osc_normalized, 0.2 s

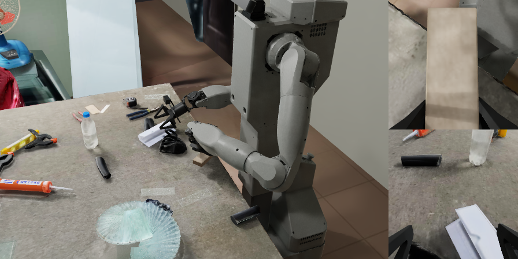R 437 -247 125, 91 1 -41, 1 -100 2, 89. L 272 -13 66, -41 -29 -87, -59 81 1, 50. Camera 874 1507 1312, -27 -78 -56, -94 33 0

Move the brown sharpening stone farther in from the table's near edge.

[0.000, 0.000, 0.000, 0.000, 0.000, 0.000, -0.98, 0.149, -0.012, 0.060, 0.008, 0.012, -0.018, 0.19]
